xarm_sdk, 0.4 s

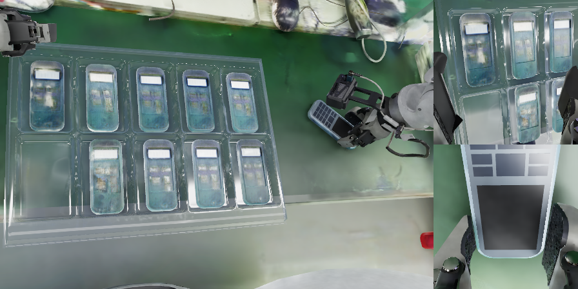R 394 -383 12, 8 9 -99, 76 -64 0, 54. L 452 242 209, 52 -35 -78, -5 -92 38, 76. Camera 146 190 704, 29 -35 -89, -11 -94 33
right.set_servo_cartesian([394.4, -383.2, 11.9, 179.8, -6.8, 49.9])
right.set_gripper_position(377)
left.set_servo_cartesian([451.9, 242.2, 208.6, 153.9, -30.1, 10.6])
left.set_gripper_position(539)

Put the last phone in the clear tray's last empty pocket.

right.set_servo_cartesian([394.2, -382.2, 45.6, 179.9, -6.8, 49.9])
right.set_gripper_position(92)
left.set_servo_cartesian([451.9, 242.1, 208.7, 153.9, -30.2, 10.5])
left.set_gripper_position(534)
